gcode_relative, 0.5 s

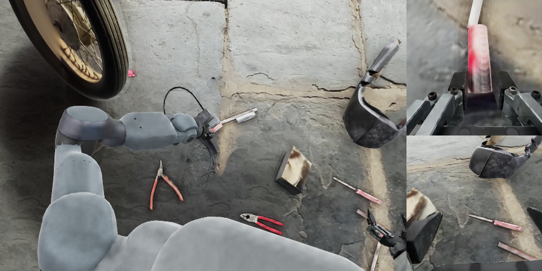R 313 -464 274, 81 13 -58, 15 -99 -2, 101. L 478 139 15, 36 -25 -90, -59 -81 -1, 26. Camera 102 53 1207, 28 9 -96, 31 -95 0

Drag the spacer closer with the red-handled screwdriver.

T2 G91 G1 X-0.7 Y-2.3 Z0.7 A0.0 B-0.1 C-0.1 S0.0
